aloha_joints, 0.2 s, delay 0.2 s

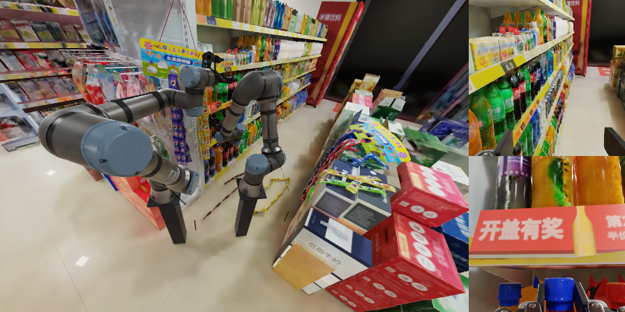R joints -61 -113 -133 -91 248 -171, 534 5 804, 57 74 37, 79 -61 0, 31. L joints -116 -58 -127 -7 85 1, 334 -84 1139, 84 -50 -19, -51 -86 0, 88. Camera -576 3 1346, 75 -17 -63, -14 -99 9
[-2.019, -1.007, -2.215, -0.114, 1.484, 0.013, 1.00, -1.067, -1.973, -2.326, -1.580, 4.328, -2.987, 0.36]

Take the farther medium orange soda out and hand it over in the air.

[-2.019, -1.007, -2.215, -0.114, 1.484, 0.013, 1.00, -1.100, -1.928, -2.409, -1.528, 4.298, -2.971, 0.00]
